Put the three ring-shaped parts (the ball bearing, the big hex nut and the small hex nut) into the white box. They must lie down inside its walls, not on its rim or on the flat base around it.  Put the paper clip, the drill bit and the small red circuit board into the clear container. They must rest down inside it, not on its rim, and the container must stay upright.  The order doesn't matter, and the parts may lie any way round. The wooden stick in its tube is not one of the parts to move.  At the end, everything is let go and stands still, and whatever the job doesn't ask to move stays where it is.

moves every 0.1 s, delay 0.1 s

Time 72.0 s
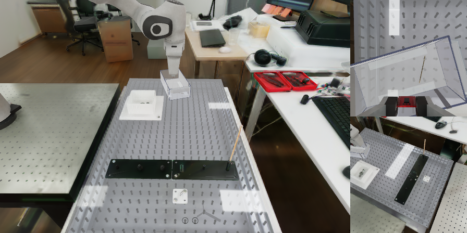C539 R498605456496600503500503400019e397507415

R509510507497501497500
R509508505497502497500
R509506504497502497500
R509505503497502497500
R509504502497501497500
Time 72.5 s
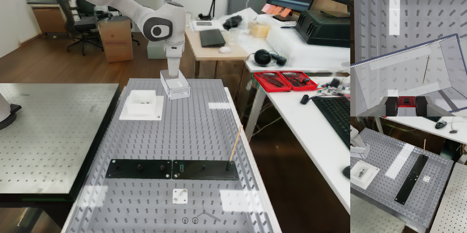C539 R498607458496600503500503400019e397508416

R508504502497501497500
R507505502497501498500
R505504502
R503502502
hold
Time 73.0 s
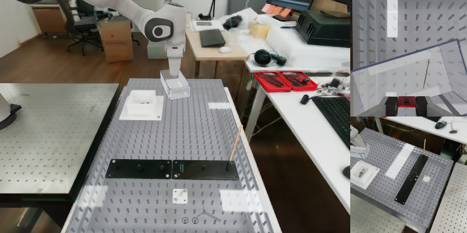C539 R500608458499600500499500400019e398510417

hold
R499498498
R499499498
R498499498
R499499498
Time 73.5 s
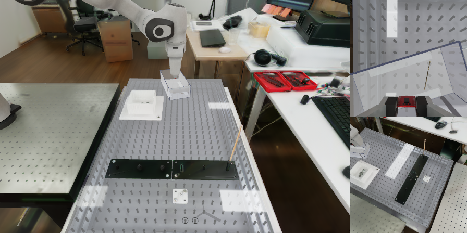C539 R501608459499600500499500400019e398512417

R499499498
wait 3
R499509499
R499519499
R499530499
R500539500
R502537501
R506531502501500497500
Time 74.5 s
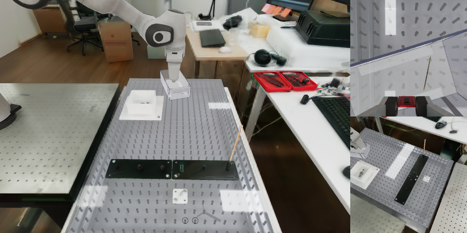C539 R499615457496600499499499400019e398514417

R508520503501500496514
R509511504501500496514
R508505504501500496511
R508503504501500496500
R507503504501500496500
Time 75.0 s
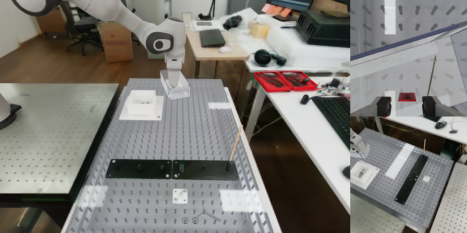C539 R499620457496600499499499400032e399518417

R506504504501500497500
R505504503
R503504502
R502491502
R501478501
